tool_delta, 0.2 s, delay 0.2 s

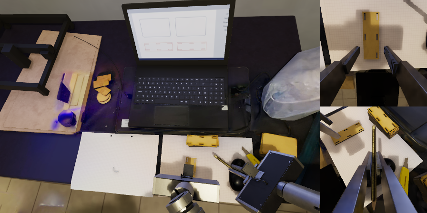R 113 733 120, -46 79 40, 65 0 76, 7. L -22 762 94, 4 97 25, 99 -1 -13, 43. Camera 809, -14 90 42, 99 15 0

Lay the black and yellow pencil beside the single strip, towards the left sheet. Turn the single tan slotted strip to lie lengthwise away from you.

R500500500500500500494 L500497500500500500501
